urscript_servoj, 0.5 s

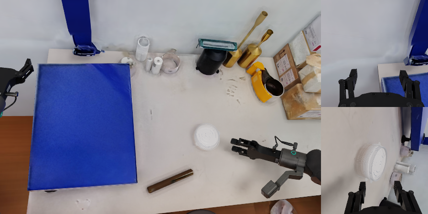R joints 34 96 -77 -79 -60 -48 -51, 316 -426 89, 47 73 -49, 26 42 87, 49. L joints -9 9 -3 -116 -7 52 -10, 568 229 226, 94 -14 -30, -15 -99 -1, 72. Camera 150 2 865, 37 -22 -90, -13 -97 19
servoj([0.5913, 1.6738, -1.3387, -1.3788, -1.0399, -0.8380, -0.8824]) # right
rq_move(84) # right
servoj([-0.1646, 0.1630, -0.0599, -2.0264, -0.1218, 0.9060, -0.1768]) # left
rq_move(0) # left

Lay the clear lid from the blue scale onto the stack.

servoj([0.5890, 1.7126, -1.3455, -1.3497, -1.0915, -0.8643, -0.9593]) # right
rq_move(78) # right
